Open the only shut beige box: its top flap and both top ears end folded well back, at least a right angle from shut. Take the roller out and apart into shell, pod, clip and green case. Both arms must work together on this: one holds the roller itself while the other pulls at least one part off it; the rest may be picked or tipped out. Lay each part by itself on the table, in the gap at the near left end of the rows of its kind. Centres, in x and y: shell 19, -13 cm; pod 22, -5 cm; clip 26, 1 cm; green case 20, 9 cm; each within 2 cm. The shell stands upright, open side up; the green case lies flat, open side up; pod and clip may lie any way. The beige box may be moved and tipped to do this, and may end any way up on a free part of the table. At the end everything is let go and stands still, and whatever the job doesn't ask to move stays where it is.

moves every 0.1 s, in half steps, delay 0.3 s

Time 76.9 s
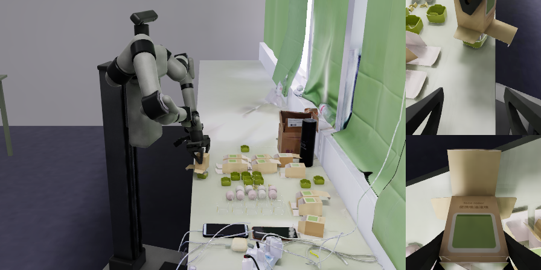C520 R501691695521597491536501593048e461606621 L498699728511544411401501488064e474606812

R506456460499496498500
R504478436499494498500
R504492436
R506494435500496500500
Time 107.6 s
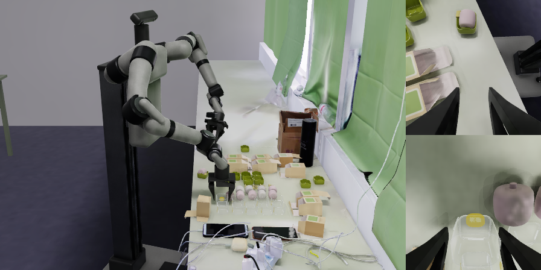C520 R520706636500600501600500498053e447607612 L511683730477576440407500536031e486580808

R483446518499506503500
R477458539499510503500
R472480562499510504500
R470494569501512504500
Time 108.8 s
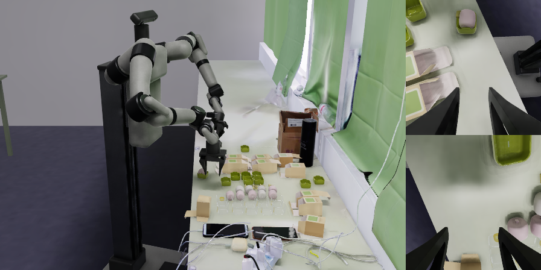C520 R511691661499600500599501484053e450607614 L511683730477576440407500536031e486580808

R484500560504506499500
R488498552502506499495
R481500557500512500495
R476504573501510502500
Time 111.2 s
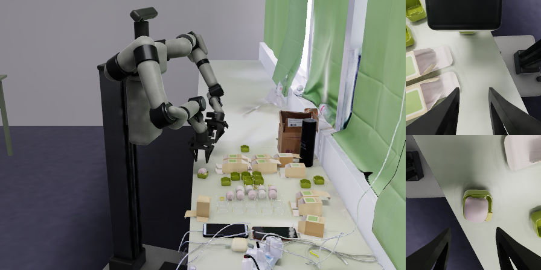C520 R500693696500600500594500465047e466619633 L512683730477577440407500536031e486580808

hold
R503520503502502499500
R506534506
R505534509504502499500
R501528510
R501526508
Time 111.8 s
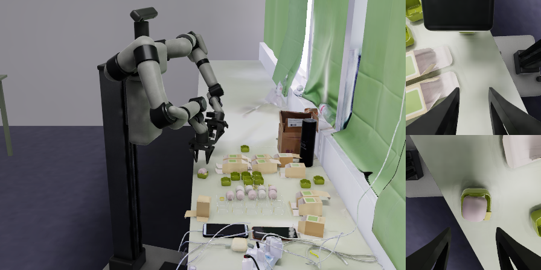C520 R501695695499600500593501464047e467619633 L511683730477577440407500536031e486580808

R499522504
R498518507
R499518509e508496504
R498522507e509494503
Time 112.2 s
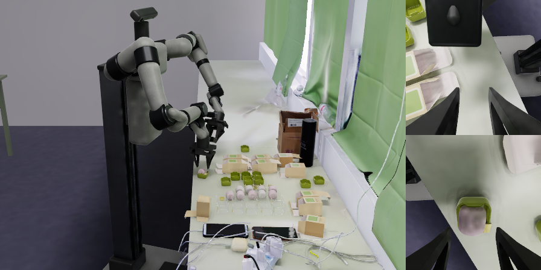C520 R501700696499600501593501463047e466621635 L511683730477577440407500536031e486580808

R499516503
R503510503501500497495
R499510504501500497495
R499510504501498497492
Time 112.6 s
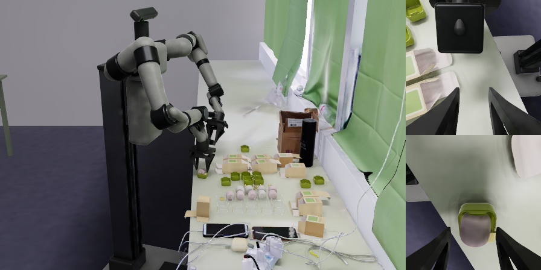C520 R501703696499600501593501462047e467621635 L511683730477577440407500536031e486579808

R496508506502498499492e504496501
R497506505502498499492
R499502504502500499492
R501502504502500499492
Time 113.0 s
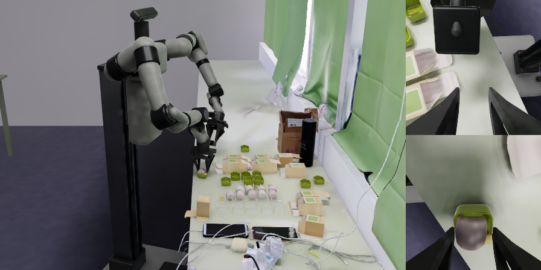C520 R501704696500600501593500462038e467621635 L511683730477577440407500536031e486579808

R499502504500498500495
R499502504500498500495
R499502503500500500506
R500504500
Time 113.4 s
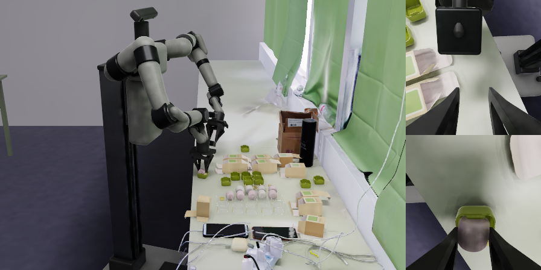C520 R501704696500600501593501462032e468620635 L511683730477577440407500536031e486579808

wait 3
R499494496
R496486495
R497474497
R501466496
R504458492
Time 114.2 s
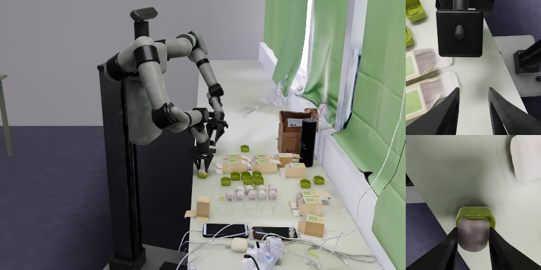C520 R501704697500600501593501463032e468620636 L511683730477577440407500536031e486579808

R502454493e510474484
R500472494e509478489
R506488494
R503498497
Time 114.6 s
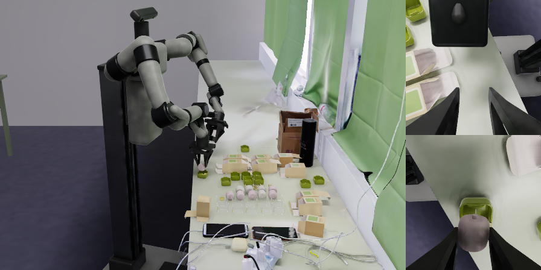C520 R500697697499600502593501463032e468619634 L511683730477577440407500536031e486579808

hold
hold
R508480479501498497500
R517462461503496497500
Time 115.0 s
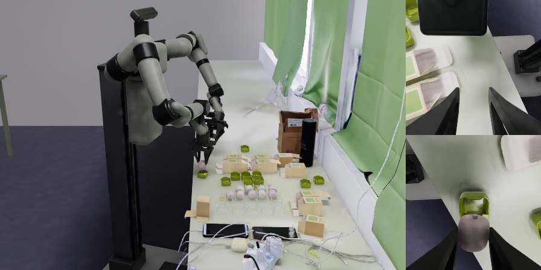C520 R501695696500600501593501463032e469615633 L511683730477577440407500536031e486580808

R531470441508490498500
R538490435510484499500e508386460
R542498429508482498500e500398466
R551500424507484496500
R545502431510482497500
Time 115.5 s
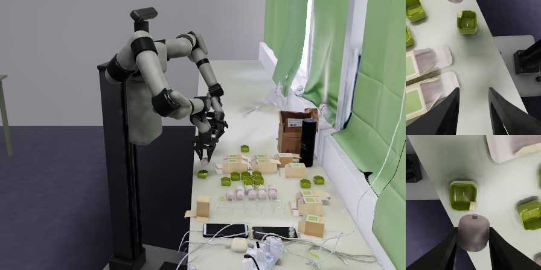C520 R504690690501600508595502468032e469604627 L511683730477577440407500536031e486580808

R540504428510482499500
R526504450506490500500
R526504451506490500500
R532506450510484499500
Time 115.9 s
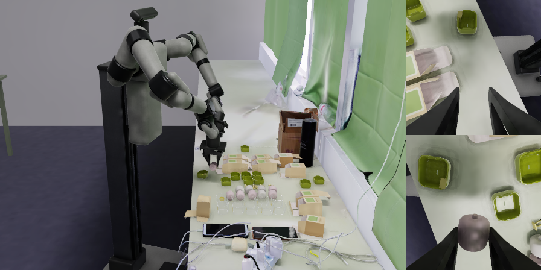C520 R514690678502599516598501481032e468589621 L511683730477577440407500536031e486580808

R541506434512480498500
R529502446504490499500
R526512456504492499500
R526522464510486499500
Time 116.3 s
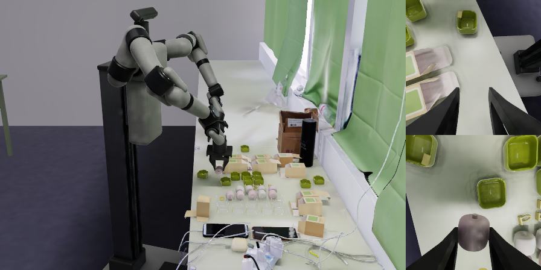C520 R520691669500597523600501492032e465585619 L511683730477577440407500536031e486580808

R522522465506490500500
R503532484
R497540505
R501542508504496501500
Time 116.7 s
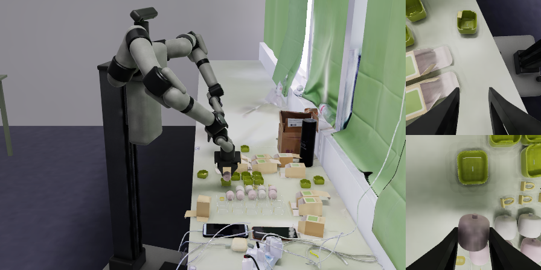C520 R526693658501596527600499499032e464586618 L511683730477577440407500536031e486580808

R501526504
R501520502
R504520507
R504522507
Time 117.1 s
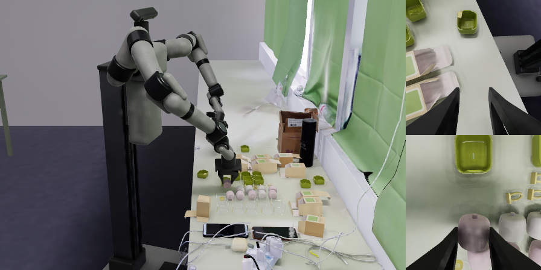C520 R526699657499596528600500501032e465590619 L511683730477577440407500536031e486580808

R502520508
R502514506
R504512505
R504514505
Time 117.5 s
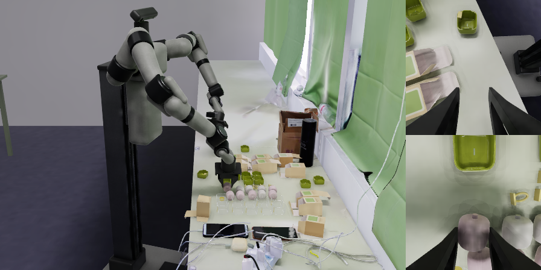C520 R526703657499596528600501501032e466593620 L511683730477577440407500536031e486580808

R504514505
R502510506
R502506506
R501506504
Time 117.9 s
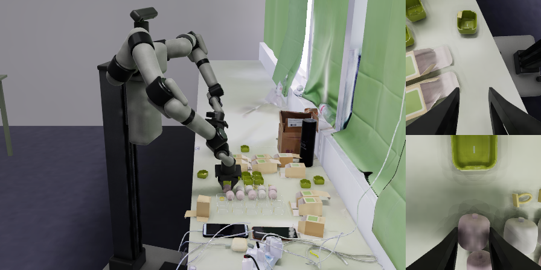C520 R526705657499596528600501501032e466594621 L511683730477577440407500536031e486580808

R499506504
R499504503
R499504503
R499504503
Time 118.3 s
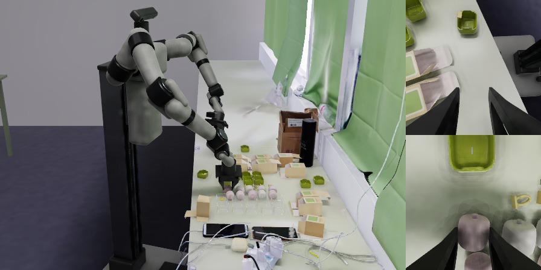C520 R527705657500596529600500501032e467595621 L511683730477577440407500536031e486580808

R498504501
R498504501
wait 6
R498502501501500502514
R498502501501500502508
hold
hold
hold
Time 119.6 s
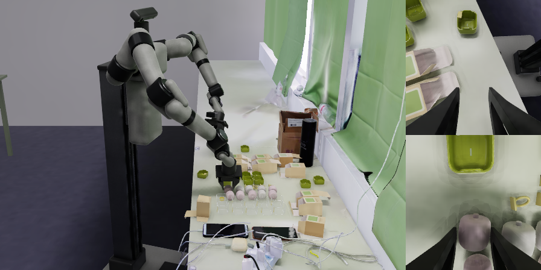C520 R527706657500596529600500501039e467595621 L511683730477577440407500536031e486580808

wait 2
R500470500
R502440499
R503422497
R501424483
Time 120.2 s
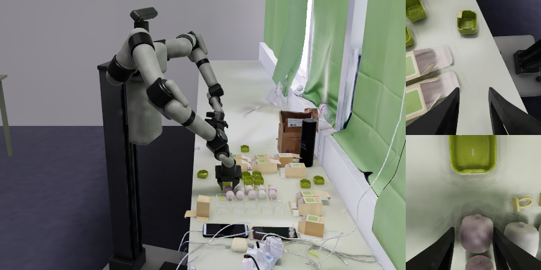C520 R526705658499596529600501502040e466594621 L511683730477577440407500536031e486580808

R494458483
R489460478500508500500 L496510482507502496500
R477450474503512501500 L495518466516502492500
R482454472500510500500 L494512462513502494500
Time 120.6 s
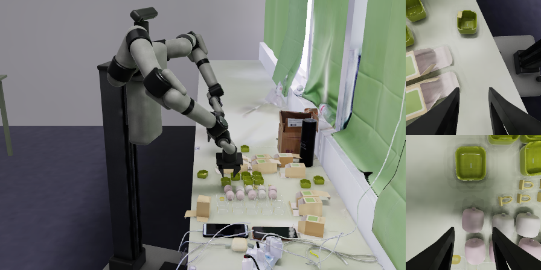C520 R528692658500595530600499503040e464585618 L511683730477577440407500536031e486580808

R483456461499514498500 L496508463508502493500
R466456461504516499500 L499514471512502492500
R459450452506518498500 L496516461512502492500
R465448444505522496500 L495512458512504492500
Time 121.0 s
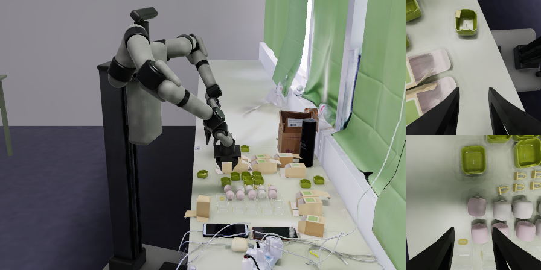C520 R525683655501595532600500498040e458578615 L510685726479582447407499536031e487583807

R466448452506520498500 L494512462513504494500e518532479
R462450455506520498500 L494512462513502494500e522530476
R474466466504514499500 L510506474508502493500
R472466465506514498500 L515504470508502491500
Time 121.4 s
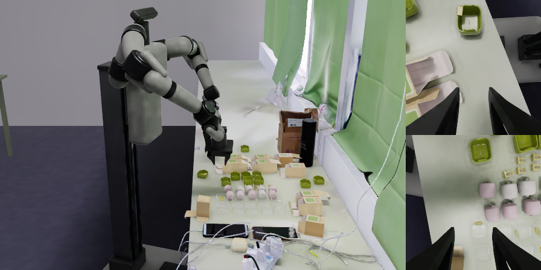C520 R517673647505593535599500486040e448570611 L508688720482588456407499537031e488589806

R465460465508516499500 L501514470512502492500
R460450456506520500500 L491516461513502494500
R474468464502514499500 L494506468507502496500e521520474
R487486487 L498508463510504492500e529524461
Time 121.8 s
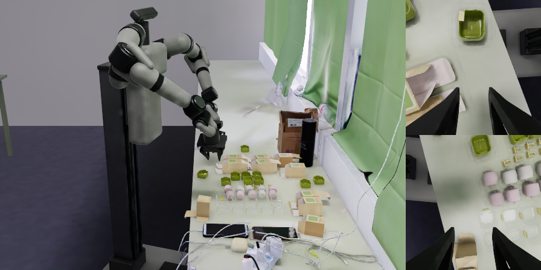C520 R513666642509592538597500477040e439564610 L509690716485591463407500538031e491593802

R495500504 L505516458517502488500
R496502508 L501516439519504487495
R497502503 L490516436518506492495
R497502503 L496516442518504490500
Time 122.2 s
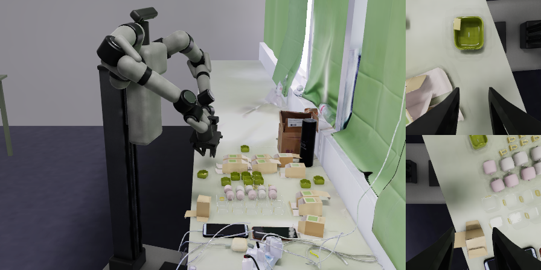C520 R507660635513591539595500468040e430559611 L507693710489596474408500538031e496601795

R497502505 L498512450516502491500
L496510457512502492500
L501504472505502496500
L502504480505502496500
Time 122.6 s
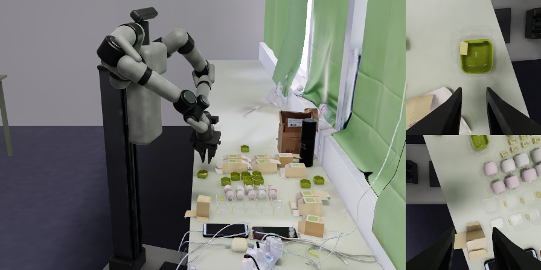C520 R507660635513591539595500468040e430559611 L505697701494599488408499540026e502611782

L503508484507502496500
L499508479507502496500
L499504477505502496500
L500506481505502496500
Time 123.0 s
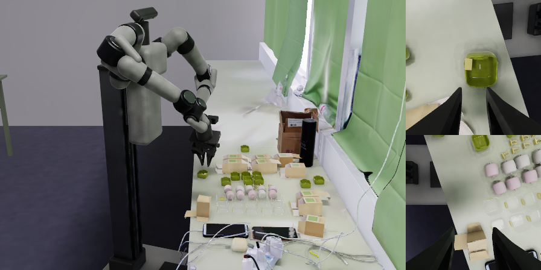C520 R507660636513591540595500469040e430559611 L504698697496600493409500541026e504614774

L501506483505500496500
L501506485505500496500
L501502489
L502500493
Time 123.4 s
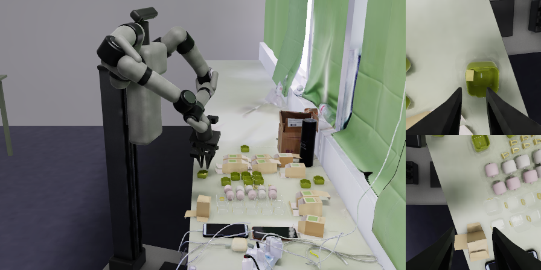C520 R507660636513591540595500469040e430559611 L503699693498600497409499542026e506616768

L504500499
L503500497
L503502497
L503502497
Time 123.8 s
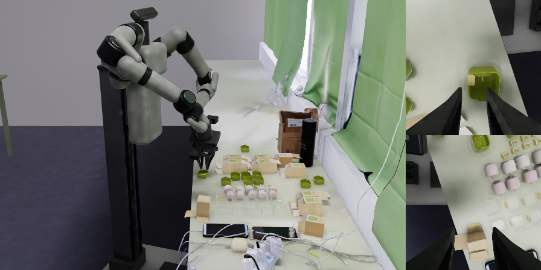C520 R507660636513591540595500469040e430559611 L503699692499600499409500542026e506617765

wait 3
L501506502
L501510504500502500500
L501512502
L501512502
L500510500500504500500
L498510501
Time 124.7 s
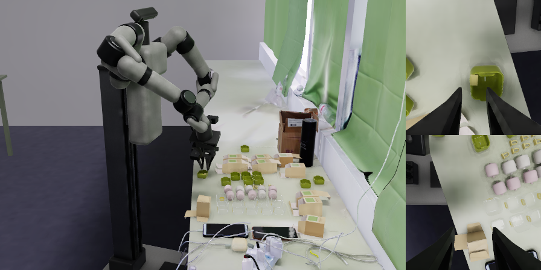C520 R507660636513591540595500469040e430559611 L504700692500600500409500542026e506617764

L498514501
L499516496
L499514496
L494514496
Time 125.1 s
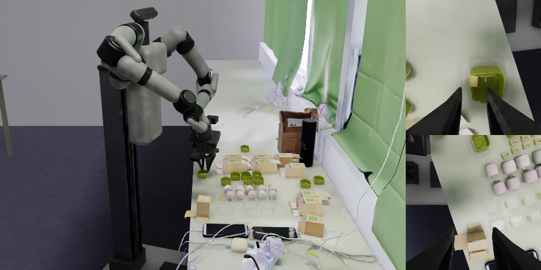C520 R507660636513591540595500469040e430559611 L504702693500600501410500543026e506617764

L496514495
L498514494
L498508494
L499502492
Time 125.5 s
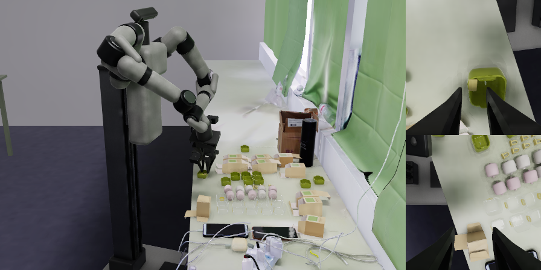C520 R507660636513591540595500469040e430559611 L504704693500600501410499544026e506618764

L500500494
L500500494
L500502494
L501502496
hold
L499500498498500501495
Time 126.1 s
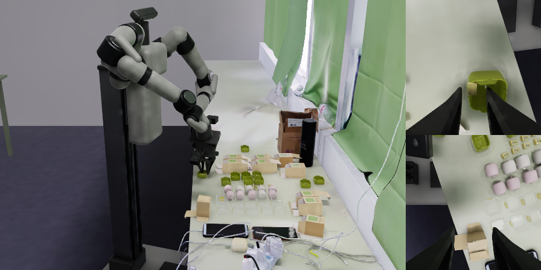C520 R507660636513591540595500469040e430559611 L504705693500600501410499544026e505618764

L499502498500500500495
L498502501500500500492
L499502503500500500492
L501502502500500500492
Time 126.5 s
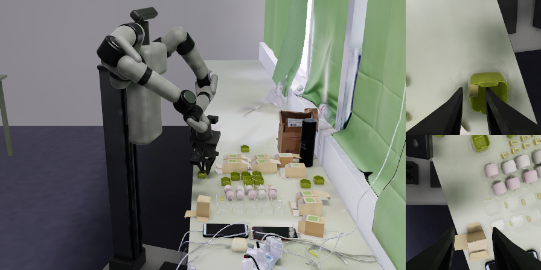C520 R507660636513591540595500469040e430559611 L504705692500600500410500544022e505618764

L500502500500500500494
L498502501500500500495
L501502502500500500495
L501502502500500500495
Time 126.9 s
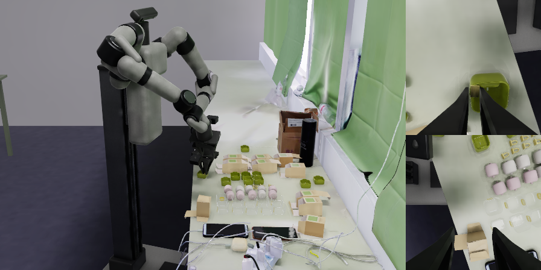C520 R507660636513591540595500469040e430559611 L504705692500600500410500544010e505619764

L500502500500500500495
L500502500500500500495
L500502500500500500506
hold
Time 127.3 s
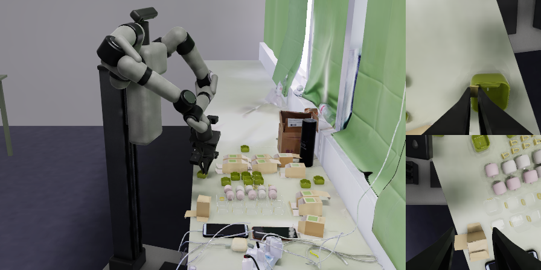C520 R507660636513591540595500469040e430559611 L504705692500600500410500544007e505619764

hold
hold
L500488500
L500474500
L501464502
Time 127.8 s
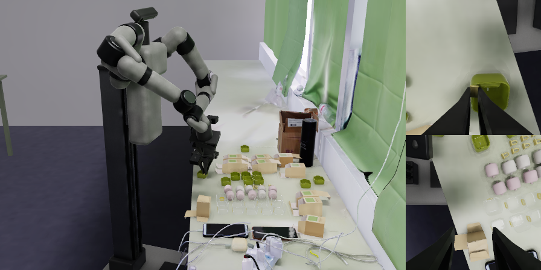C520 R507660636513591540595500469040e430559611 L504705692500600500410500544008e505618764

L504464507
L501482508
L501496508
L496502508
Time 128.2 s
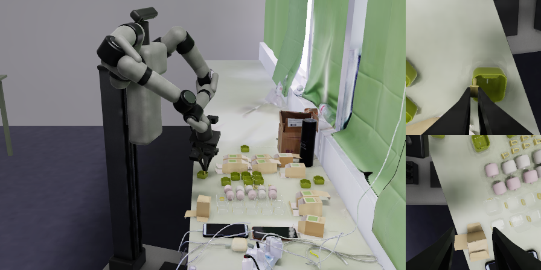C520 R507660636513591540595500469040e430559611 L504700691501600498410502544008e506617764

L498502507
L499502509
L498502507
L500502506
hold
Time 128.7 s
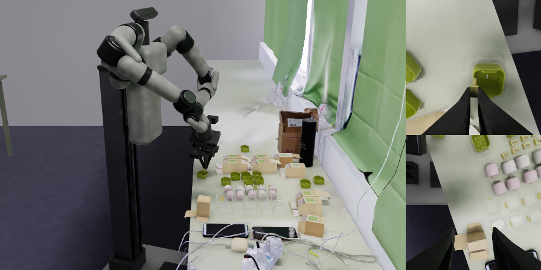C520 R507660636513591540595500469040e430559611 L504698691501600498410502544008e507615765

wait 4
L512478492
L523456486499504498500
L539460472491518492500
L546482468486528490500
